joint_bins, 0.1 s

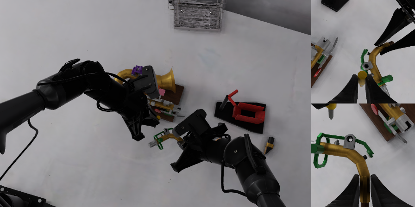R joints 24 101 -54 48 33 -69, 295 -48 94, 16 52 -84, 86 -49 -14, 11. L joints -24 101 -64 -50 49 65, 312 41 140, 6 -63 -77, -83 -46 32, 9. Camera 91 -45 899, 32 12 -94, 34 -94 0

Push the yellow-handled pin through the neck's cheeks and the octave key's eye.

128 128 128 128 128 128 0 125 128 125 129 128 138 0
